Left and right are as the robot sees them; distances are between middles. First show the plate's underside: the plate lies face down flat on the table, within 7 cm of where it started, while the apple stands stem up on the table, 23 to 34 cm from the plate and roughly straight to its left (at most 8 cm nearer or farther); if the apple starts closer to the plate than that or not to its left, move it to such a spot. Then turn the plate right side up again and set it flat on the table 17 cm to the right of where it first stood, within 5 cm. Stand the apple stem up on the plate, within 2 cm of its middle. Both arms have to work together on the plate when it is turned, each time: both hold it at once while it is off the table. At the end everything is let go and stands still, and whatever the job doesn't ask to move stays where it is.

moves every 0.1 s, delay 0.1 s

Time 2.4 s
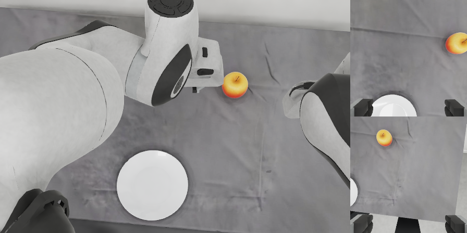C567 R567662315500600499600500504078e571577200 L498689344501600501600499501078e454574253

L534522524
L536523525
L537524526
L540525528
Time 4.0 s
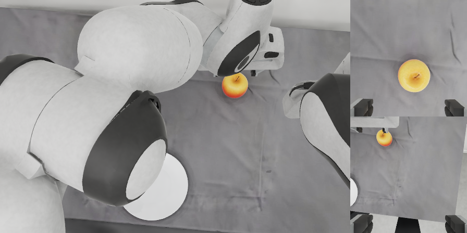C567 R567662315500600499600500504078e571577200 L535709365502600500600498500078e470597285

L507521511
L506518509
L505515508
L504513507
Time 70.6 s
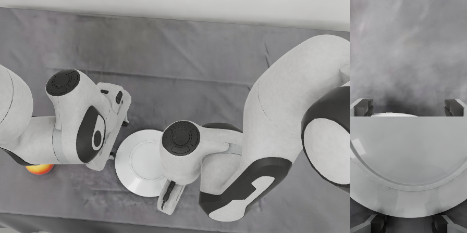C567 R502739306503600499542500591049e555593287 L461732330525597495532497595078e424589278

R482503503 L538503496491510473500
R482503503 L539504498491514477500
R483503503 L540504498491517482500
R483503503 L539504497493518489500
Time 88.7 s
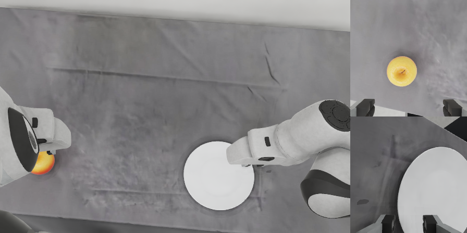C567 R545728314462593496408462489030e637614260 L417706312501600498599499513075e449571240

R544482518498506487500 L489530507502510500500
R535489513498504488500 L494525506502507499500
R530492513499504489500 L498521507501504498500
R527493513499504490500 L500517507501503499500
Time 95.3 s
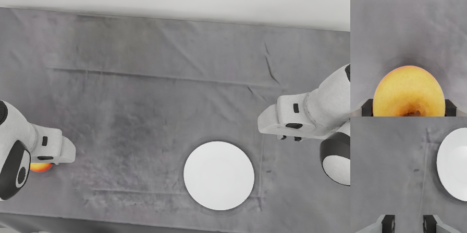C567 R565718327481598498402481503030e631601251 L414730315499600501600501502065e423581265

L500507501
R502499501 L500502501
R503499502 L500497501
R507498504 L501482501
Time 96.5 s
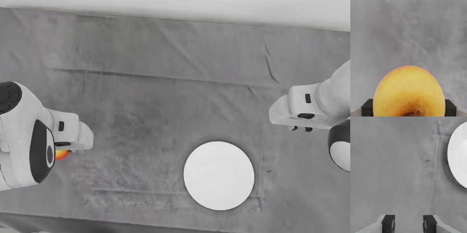C567 R573717333482598499402482502030e631601250 L428718318502600502600498503065e436574254

R512495506 L532495483498500502500
R511495506 L534495484498499502500
R512495506 L540496484
R510495505 L532496485498500503500
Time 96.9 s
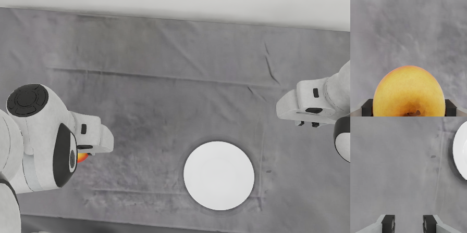C567 R576716335482598499402482502030e632602249 L440717317503600501600497502065e442573253

R509495504 L533496485499500503500
R508496503 L533496485499499503500
R507496503 L538496485499499503500
R506496502 L529497486499499503500
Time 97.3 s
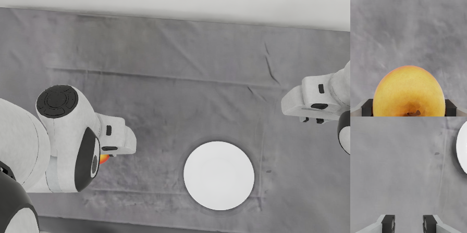C567 R579716337482598499402482502030e633603249 L453717316503600501600497501065e446573252

R505496501 L530497486499499503500
R504496500 L531497487499499503500
R504496500 L536497487499499503500
R503496499 L529497489499500503500
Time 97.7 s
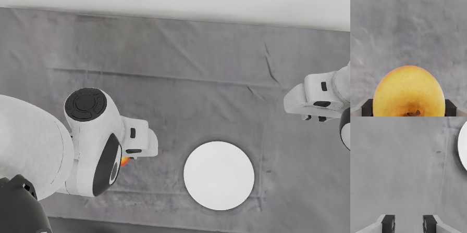C567 R580716338482598499402482502030e633603249 L465717314503600501600497502065e449573251

R502497499 L531498491499500503500
R501497498 L533498492499500503500
R501497498 L538499492498500503500
R501497498 L531500492498500502500
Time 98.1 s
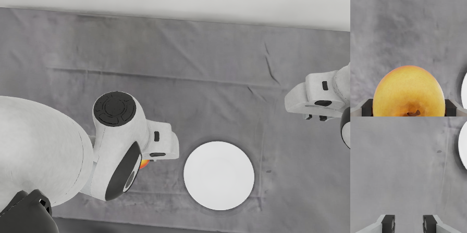C567 R581715339482598499402482502030e633603249 L476716313502600502600498502065e451573251

R501497499 L533501492497500502500
R500497499 L535502492497499502500
R500497500 L540503492497499502500
L531503494497499502500
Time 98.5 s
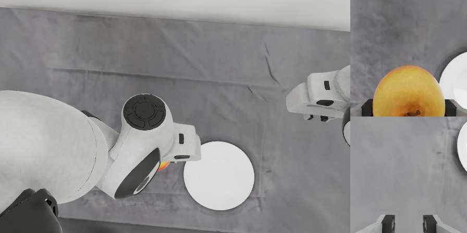C567 R581715338481598498402481503030e634604248 L488715311502600503600498501065e451574253

L531503494497500502500
L532503495497500502500
L538503495497500502500
L530503496497500502500
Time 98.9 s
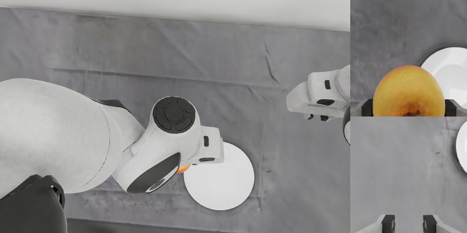C567 R581715338480598498402480503030e634604247 L501715310502600503600498501065e451575258

L532503496497499503500
L533503497497499503500
L538503497498500503500
L529502498498500503500
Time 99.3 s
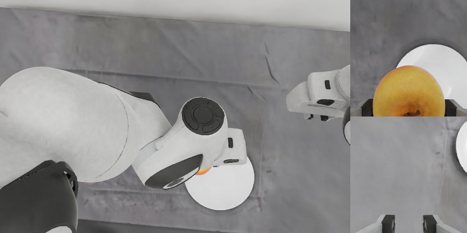C567 R581715338480598498402480503030e634604247 L512715309503600502600497502065e453577263

L528510498498500503500
L528518499498500503500
L519528500498500503500
L511534500498500503500e518523532
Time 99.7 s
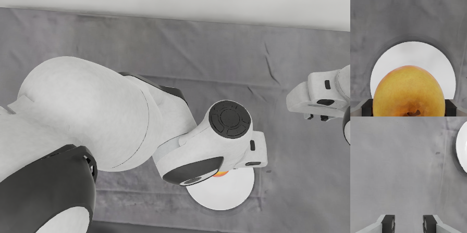C567 R581715338480598498402480503030e634604247 L522718308503600502600497502065e457581268

L503531501498500503500e515519525
L500525502
L501514503
L501506504
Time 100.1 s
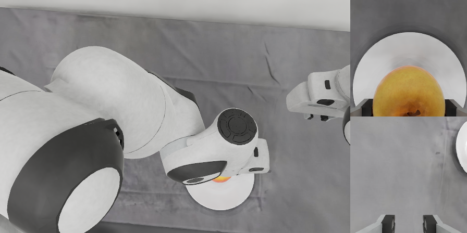C567 R581715338480598498402480503030e634604247 L524727307500600500600500502065e461586276

L501501504
L501499503
L501498503501500500514
L500498502501500500514
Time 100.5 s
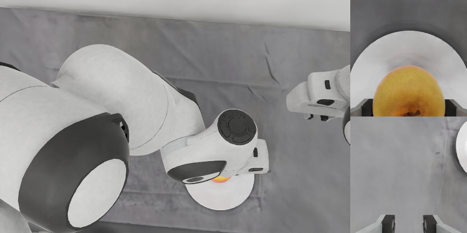C567 R581715338480598498402480503030e634604247 L524729308500600499600500502067e462588278

L500498502501500500509
L500498502
L500493502
L500489501
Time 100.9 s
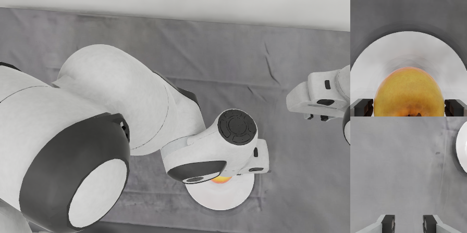C567 R581715338480598498402480503030e634604247 L524729308500600500600500502078e462588278

L499476501
L498464500
L492452500
L483446499501502503500
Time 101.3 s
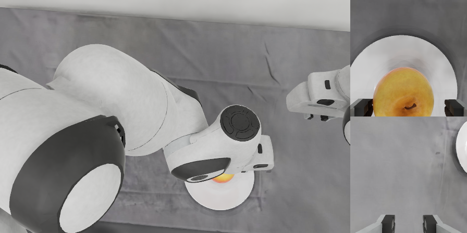C567 R581715338480598498402480503030e634604247 L527724309503600499600497504078e460586275

L477454496501503504500
L464461494501503504500
L453467492501503504500
L447471492500503505500
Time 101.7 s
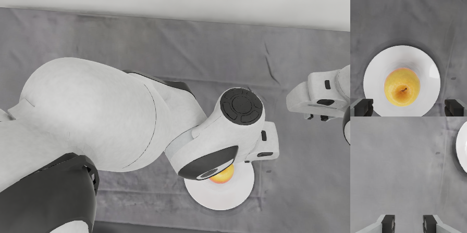C567 R581715338480598498402480503030e634604247 L526711310505600499600495504078e457579264

L441473492501503506500
L441475492502503506500
L445478491502503506500
L453483491503503506500
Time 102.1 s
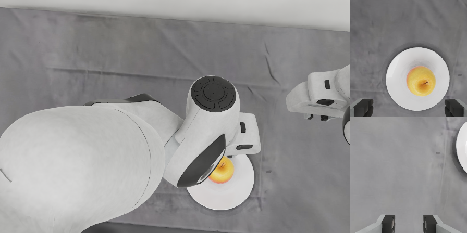C567 R581714338481598498402481503030e634604247 L515703310505600498600495504078e458573247

L459486491502503505500
L466489491501502504500
L470491490500502503500
L474493490499502503500
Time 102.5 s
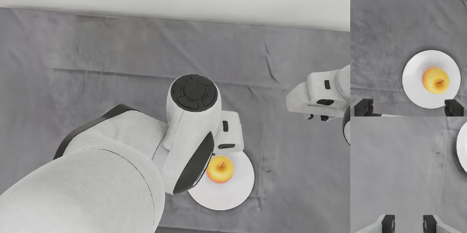C567 R581714338481598498402481503030e634604248 L506699310502600501600498504078e460572233

L477494490499502502500
L480495490499502502500
L481496490499502502500
L481496490499502502500
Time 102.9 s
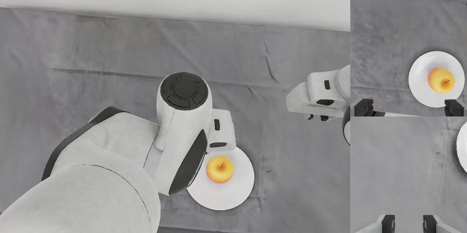C567 R581715338481598498402481502030e634604248 L502697310501600501600499504078e461572229

L481496490498502501500
L484498490498502501500
L487499490
L489500489
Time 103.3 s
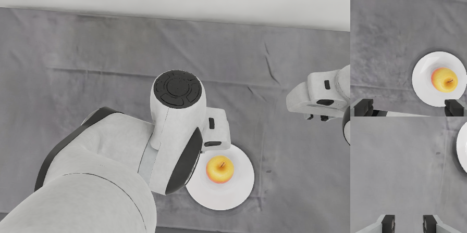C567 R581715338481598498402481503030e634604248 L499695311501600501600499504078e460572226

L491501489
L491501489
L490501490
L491501492
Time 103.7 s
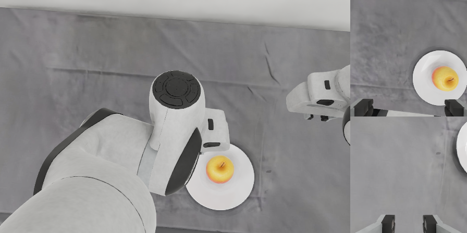C567 R581715338481598498402481503030e634604248 L499695310501600501600499503078e461572225

L494500495
L497499497
hold
hold
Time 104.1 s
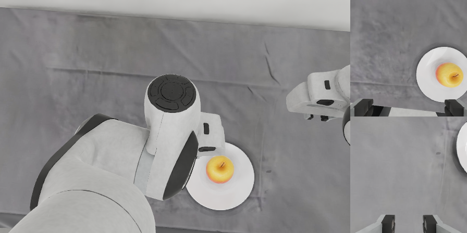C567 R581715338481598498402481503030e634604248 L497695308500600500600500502078e461572222

hold
hold
hold
hold
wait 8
